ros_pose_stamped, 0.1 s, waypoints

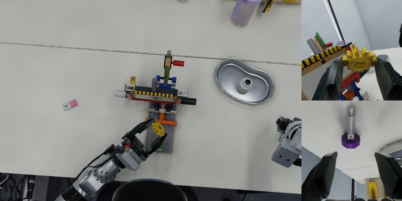R 278 -363 62, 41 -17 -90, 40 92 1, 53. L 233 -9 154, 59 -73 33, -63 -68 -37, 40. Camera 68 2 925, 29 1 -96, 5 -100 0
right_pose: {position: {x: 0.2779, y: -0.3627, z: 0.0625}, orientation: {x: 0.199, y: 0.953, z: -0.040, w: 0.225}}
right_gripper: {position: 0.0529}
left_pose: {position: {x: 0.2327, y: -0.0086, z: 0.1544}, orientation: {x: 0.460, y: -0.350, z: 0.792, w: 0.196}}
left_gripper: {position: 0.0396}

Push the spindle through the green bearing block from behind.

right_pose: {position: {x: 0.2779, y: -0.3692, z: 0.0634}, orientation: {x: 0.201, y: 0.952, z: -0.048, w: 0.228}}
right_gripper: {position: 0.0538}
left_pose: {position: {x: 0.2331, y: -0.0087, z: 0.1547}, orientation: {x: 0.457, y: -0.354, z: 0.791, w: 0.198}}
left_gripper: {position: 0.0008}
